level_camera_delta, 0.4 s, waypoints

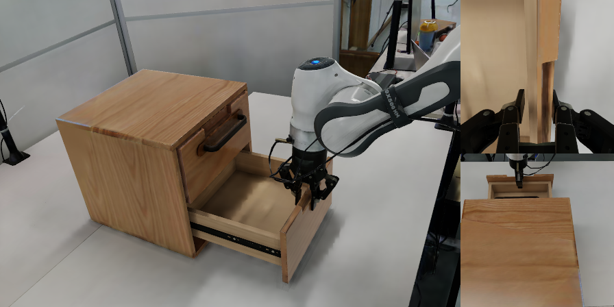R 118 638 767, -5 100 2, 87 5 -50, 34. Camera 765, -5 53 84, 100 9 0

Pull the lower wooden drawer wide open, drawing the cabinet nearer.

R507500496499500497500
